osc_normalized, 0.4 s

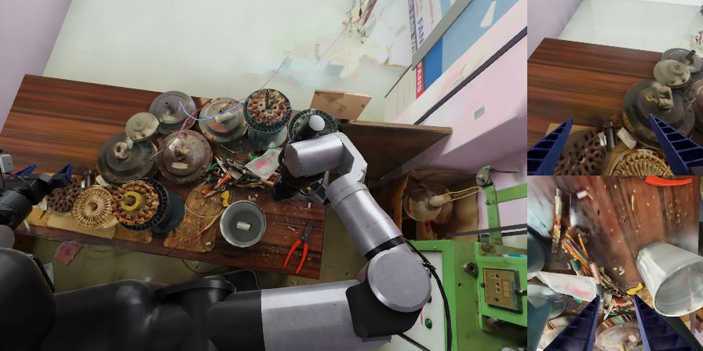R 251 -402 164, -3 20 -98, -75 65 15, 45. L 437 217 206, 79 -12 -60, -14 -99 2, 103. Camera 98 -331 949, 25 -5 -97, -20 -98 0

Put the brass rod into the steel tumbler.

[-0.093, -0.548, -0.419, -0.056, -0.257, -0.395, 0.12, 0.000, 0.000, 0.000, 0.000, 0.000, 0.000, -1.00]
